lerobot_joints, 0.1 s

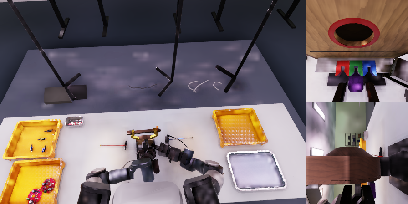R joints -44 -36 62 -54 168 53 -154, 369 -32 113, 41 91 0, 0 0 -100, 11. L joints -46 22 -67 -104 -17 89 7, 342 13 96, 70 3 -72, 3 -100 -2, 22. Camera -98 -22 1317, 57 -2 -82, -5 -100 -1
{"right_j1.pos": -44.0, "right_j2.pos": -35.5, "right_j3.pos": 61.6, "right_j4.pos": -54.4, "right_j5.pos": 168.2, "right_j6.pos": 53.5, "right_j7.pos": -154.2, "right_grip.pos": 25, "left_j1.pos": -46.2, "left_j2.pos": 21.5, "left_j3.pos": -66.7, "left_j4.pos": -103.9, "left_j5.pos": -16.6, "left_j6.pos": 89.0, "left_j7.pos": 7.3, "left_grip.pos": 48}

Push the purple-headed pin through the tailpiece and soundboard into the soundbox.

{"right_j1.pos": -44.0, "right_j2.pos": -35.5, "right_j3.pos": 61.6, "right_j4.pos": -54.4, "right_j5.pos": 168.2, "right_j6.pos": 53.5, "right_j7.pos": -154.2, "right_grip.pos": 24, "left_j1.pos": -46.3, "left_j2.pos": 21.5, "left_j3.pos": -66.4, "left_j4.pos": -103.4, "left_j5.pos": -16.5, "left_j6.pos": 88.5, "left_j7.pos": 7.4, "left_grip.pos": 0}
